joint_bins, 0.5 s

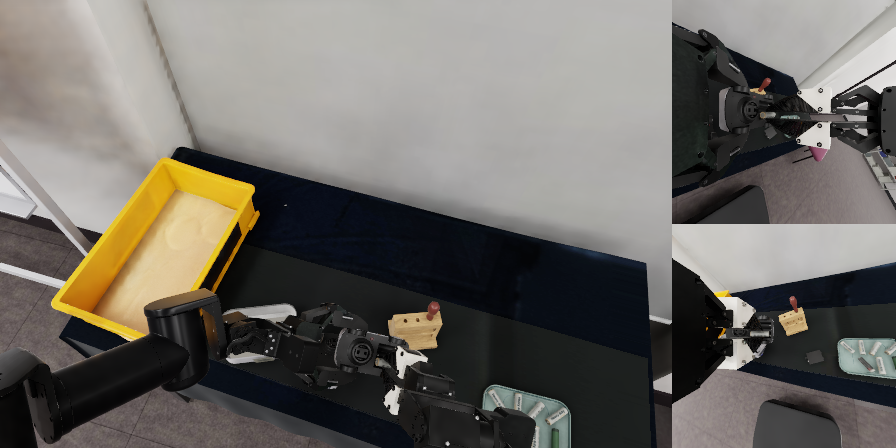R joints -15 -25 60 -117 -125 -57 -59, 441 4 198, 43 29 -86, -89 -2 -45, 13. L joints -27 39 -65 -68 3 -21 -25, 453 56 193, 31 -78 -55, -90 -5 -44, 76. Camera 179 20 1058, 51 17 -84, 31 -95 0

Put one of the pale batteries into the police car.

130 128 127 129 126 130 133 77 128 128 128 128 128 128 128 110
